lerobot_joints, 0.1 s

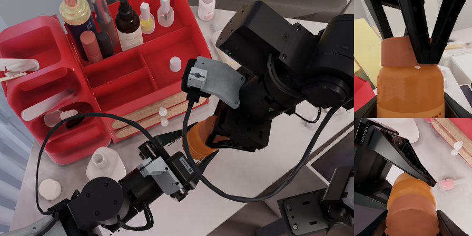R joints 48 72 83 -77 -18 -6, 136 -79 256, 2 49 -87, 85 -47 -24, 44. L joints -73 77 22 57 -8 13, 137 -57 209, 42 -91 3, -88 -41 -23, 51. Camera -39 24 829, 34 -8 -94, -23 -97 0
{"right_j1.pos": 48.1, "right_j2.pos": 72.4, "right_j3.pos": 83.3, "right_j4.pos": -77.4, "right_j5.pos": -18.2, "right_j6.pos": -5.9, "right_grip.pos": 45, "left_j1.pos": -72.5, "left_j2.pos": 77.5, "left_j3.pos": 21.8, "left_j4.pos": 57.3, "left_j5.pos": -7.6, "left_j6.pos": 13.4, "left_grip.pos": 52}

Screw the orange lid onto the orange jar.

{"right_j1.pos": 46.9, "right_j2.pos": 74.0, "right_j3.pos": 83.3, "right_j4.pos": -76.8, "right_j5.pos": -19.3, "right_j6.pos": 10.8, "right_grip.pos": 0, "left_j1.pos": -73.1, "left_j2.pos": 77.4, "left_j3.pos": 22.0, "left_j4.pos": 57.2, "left_j5.pos": -11.5, "left_j6.pos": 16.9, "left_grip.pos": 10}
